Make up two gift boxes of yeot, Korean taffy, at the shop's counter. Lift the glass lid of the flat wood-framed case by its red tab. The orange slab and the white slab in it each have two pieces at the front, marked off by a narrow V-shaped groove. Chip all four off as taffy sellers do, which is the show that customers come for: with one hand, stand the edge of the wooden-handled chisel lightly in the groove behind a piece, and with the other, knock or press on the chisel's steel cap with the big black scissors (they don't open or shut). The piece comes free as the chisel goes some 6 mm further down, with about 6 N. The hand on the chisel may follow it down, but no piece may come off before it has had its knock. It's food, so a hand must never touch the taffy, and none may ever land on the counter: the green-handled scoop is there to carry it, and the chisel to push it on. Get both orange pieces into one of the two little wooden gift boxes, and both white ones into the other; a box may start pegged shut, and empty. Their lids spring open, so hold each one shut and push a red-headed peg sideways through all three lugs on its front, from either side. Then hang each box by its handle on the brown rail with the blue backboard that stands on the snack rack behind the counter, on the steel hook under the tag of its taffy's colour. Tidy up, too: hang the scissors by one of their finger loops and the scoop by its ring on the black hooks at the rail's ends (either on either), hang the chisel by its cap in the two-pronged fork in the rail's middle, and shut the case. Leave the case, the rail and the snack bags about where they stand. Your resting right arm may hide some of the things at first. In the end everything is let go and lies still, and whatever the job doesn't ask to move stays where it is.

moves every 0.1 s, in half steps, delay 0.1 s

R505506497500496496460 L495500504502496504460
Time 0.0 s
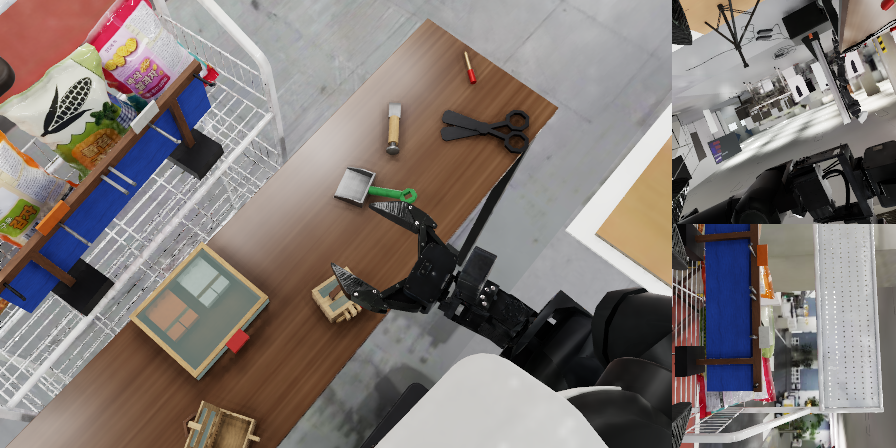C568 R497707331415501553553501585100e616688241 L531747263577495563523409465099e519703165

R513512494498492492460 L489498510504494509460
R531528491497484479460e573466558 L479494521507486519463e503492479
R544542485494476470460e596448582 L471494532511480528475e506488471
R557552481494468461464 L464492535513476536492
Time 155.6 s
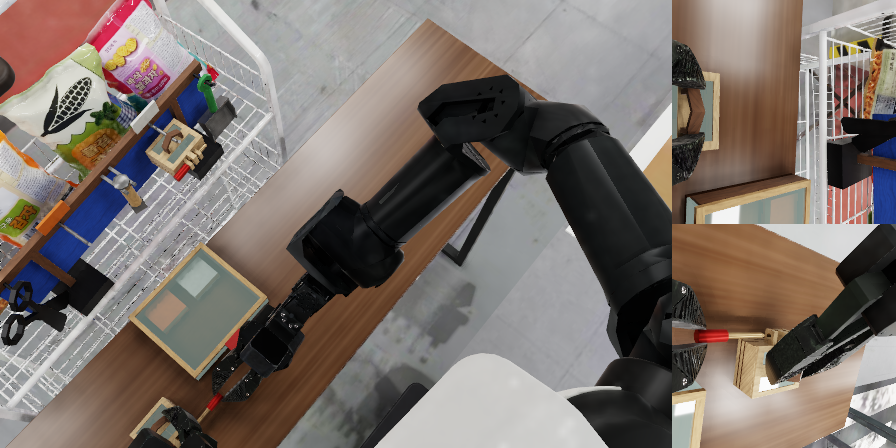C568 R452757278440564452424475560011e551661340 L428751268444570544562500579036e436670167

R496498497 L500504496
R494498496 L498504496
R491498491 L498504496
R488496490 L500504496
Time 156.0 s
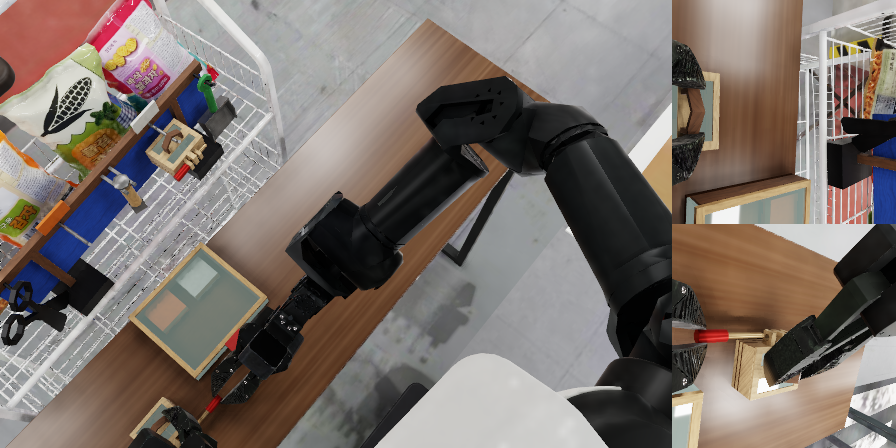C568 R451757277440564451424475560011e550661340 L428751268444570544562500579036e436670167

R489496492 L501504497
R491496491 L501504497
R492494493
R495492494
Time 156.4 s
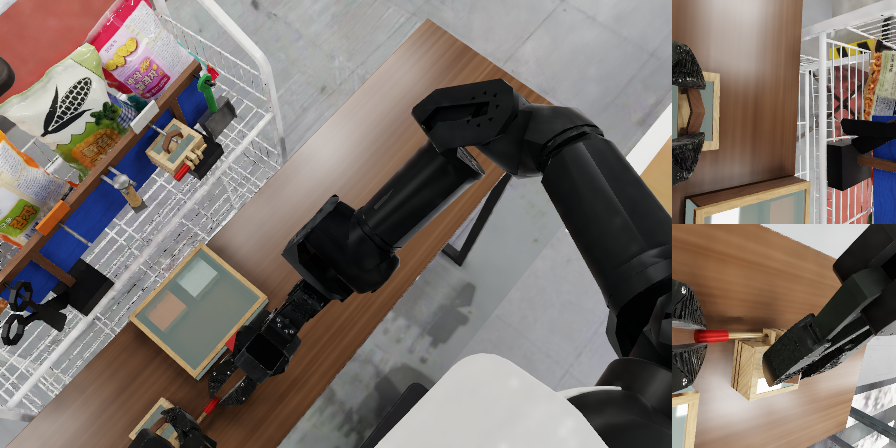C568 R450757276440565452424475561011e549661339 L428751268443570544562501579036e436669167

R495492494
R495492494
R495492494
R495492494
R495492494
R495492494
R495492494
R495494494
R496494493 L502504499
R497494495 L503504501
R497494495 L504504500
R497496495 L504504500
R497496495 L504504500
R497494495 L504504500
R498494496 L504504500
R498496496 L504504500
R497496495 L504504500
R497496495 L504504500
R498494496 L504504500
R500494500 L504504500
R504494505 L504504500
R506494508 L504504500
R508500512 L504504500
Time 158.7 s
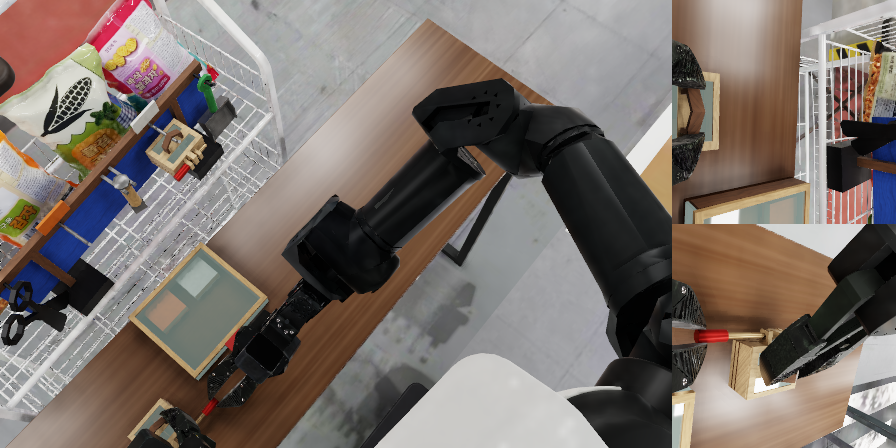C568 R450756276440564452425475561011e549661339 L427751268443570544561501579036e436669167

R509504514 L504504500
R507506510 L504504500
R507508510 L504504500
R508510512 L504504500
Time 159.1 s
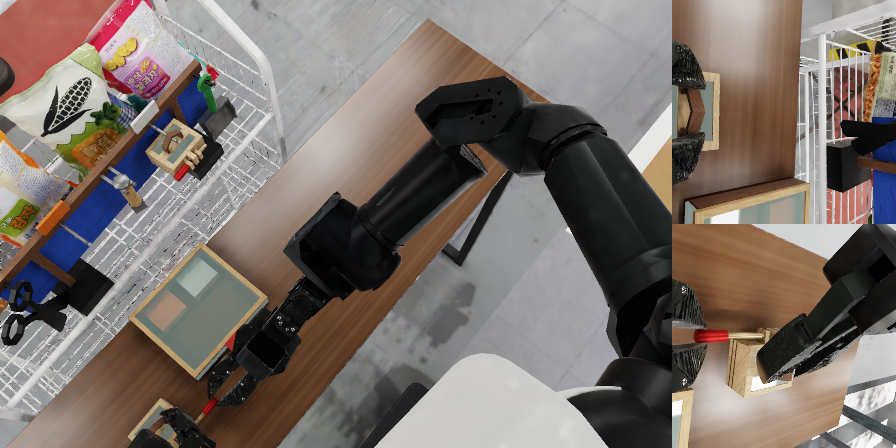C568 R450755276440563451424475560012e550661340 L427751268443570544561501579036e436669167

R508510512 L504504500
R507510510 L504504500
R507510510 L504504500
R508510512 L504504500
R508510512 L504504500
R507510510 L504504500
R507510510 L504504500
R508510512 L504504500
R508510512 L504504500
R507510510 L504504500
R507510510 L504504500
R509510514 L504504500
R510510515 L504504500
R508510516504498498490 L504504500
R509512518 L504504500
R507512519 L504504500
R510514515 L504504500
